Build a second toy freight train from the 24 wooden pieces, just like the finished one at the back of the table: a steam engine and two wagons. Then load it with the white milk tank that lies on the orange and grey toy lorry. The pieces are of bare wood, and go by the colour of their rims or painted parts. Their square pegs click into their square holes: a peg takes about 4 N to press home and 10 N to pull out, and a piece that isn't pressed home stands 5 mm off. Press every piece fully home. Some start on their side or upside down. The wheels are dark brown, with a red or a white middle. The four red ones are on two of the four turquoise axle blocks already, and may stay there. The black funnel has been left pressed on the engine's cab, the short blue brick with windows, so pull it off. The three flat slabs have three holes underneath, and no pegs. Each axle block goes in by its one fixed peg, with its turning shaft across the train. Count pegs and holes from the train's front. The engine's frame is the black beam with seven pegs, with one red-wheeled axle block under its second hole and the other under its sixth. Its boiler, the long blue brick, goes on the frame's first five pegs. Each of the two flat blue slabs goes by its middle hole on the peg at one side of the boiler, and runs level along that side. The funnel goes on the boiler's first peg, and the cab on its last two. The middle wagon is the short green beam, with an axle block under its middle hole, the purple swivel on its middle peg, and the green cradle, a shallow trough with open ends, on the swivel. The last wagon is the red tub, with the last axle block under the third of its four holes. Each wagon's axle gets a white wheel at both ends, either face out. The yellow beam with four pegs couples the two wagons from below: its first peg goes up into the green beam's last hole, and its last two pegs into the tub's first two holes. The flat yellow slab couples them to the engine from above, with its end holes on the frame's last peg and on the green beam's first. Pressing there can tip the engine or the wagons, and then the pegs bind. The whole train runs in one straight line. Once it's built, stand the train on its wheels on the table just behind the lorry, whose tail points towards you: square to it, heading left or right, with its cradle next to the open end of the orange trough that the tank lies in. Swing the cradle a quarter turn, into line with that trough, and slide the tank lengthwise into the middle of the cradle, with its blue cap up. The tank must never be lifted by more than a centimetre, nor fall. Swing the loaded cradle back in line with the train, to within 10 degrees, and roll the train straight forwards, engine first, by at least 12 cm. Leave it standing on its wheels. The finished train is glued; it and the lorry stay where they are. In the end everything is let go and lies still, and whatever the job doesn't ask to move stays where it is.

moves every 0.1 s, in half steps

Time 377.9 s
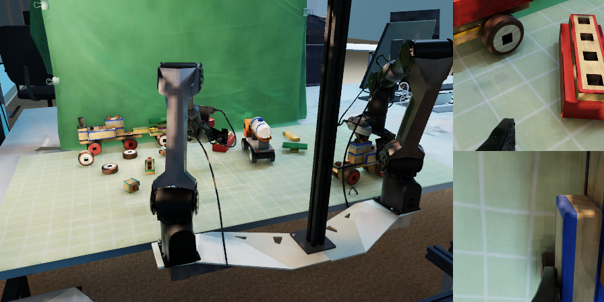C523 R615613514500600501458499591063 L488611553521542588597503476096

R497540450472502504490
R497538450473504503490
R495528460481502501490
R493518473488500500490
R493514480491500499490
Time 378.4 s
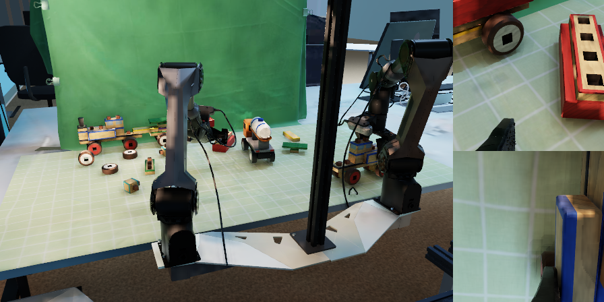C523 R615613514500600501458500591063 L488611553521542588597503476096

R494508487495500501490
R494500494499500502490
R495494501502502501490
R496490500
R497484498
R497484498
R497482498
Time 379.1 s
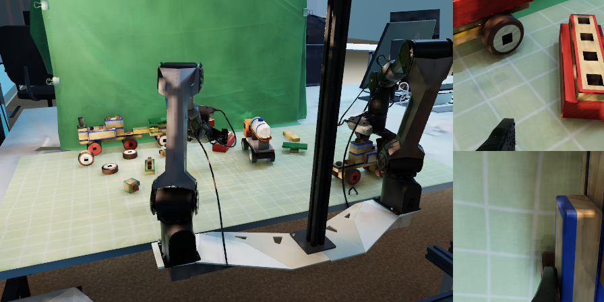C523 R615613513500600499458501591063 L488611553521542588597503476096

R496482502
R495484504
R496484507
R496486507
R497486505
R497486505
R497486505
R494486506
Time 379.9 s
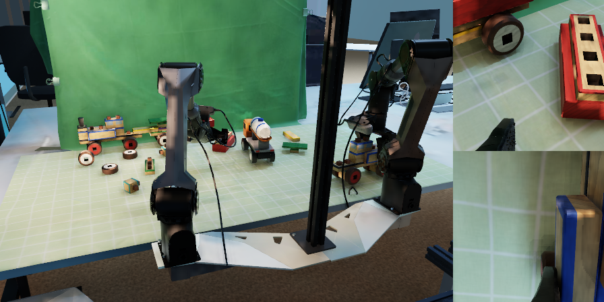C523 R615612513500600498458502591063 L488611553521542588597503476096

R494486506
R497488505
R498490503
R498490503
R495492504
R495492504
R497492505
R498492503
R497492505
R497490505
R497492505
R497492505
R495500504 L472496509498492508500
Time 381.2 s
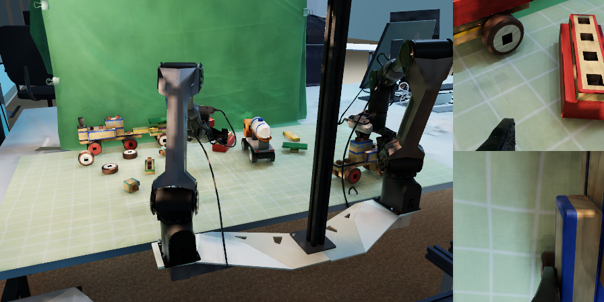C523 R615612513500600499458501591063 L488611554521542588597503476096

R495508504 L442492517495484516500
R495510504 L439492518495482516500
R495508504 L426494512492480518500
R497504505 L420492511489480519500
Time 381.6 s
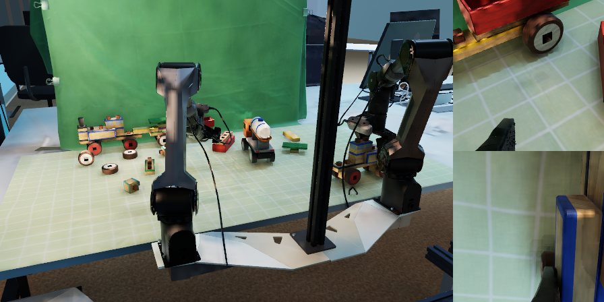C523 R615613513500600499458501591063 L478611556509546588598511484096

R497502505 L411490510486478520500
R498502503502502501522 L406484506483482518500
R496502502502502501522 L407482497478484515500
R496502502502502501515 L406480494473486514500
